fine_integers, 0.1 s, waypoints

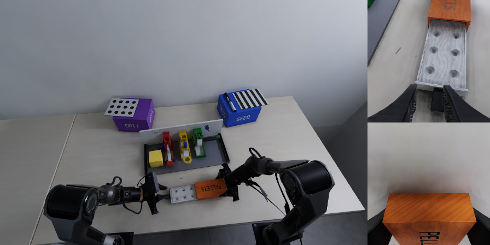R 207 -141 16, -5 50 -86, -100 -10 0, 72. L 190 113 48, 20 -74 -64, -97 -24 -3, 29. Camera -77 17 874, 62 -1 -79, -6 -100 -3
20698,-14094,1624,-20232,18343,5471,7169,18960,11291,4816,19343,-15266,9290,2895

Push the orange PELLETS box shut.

21119,-14114,1684,-19836,18761,5307,4297,17940,10830,1180,17884,-16336,8415,3016
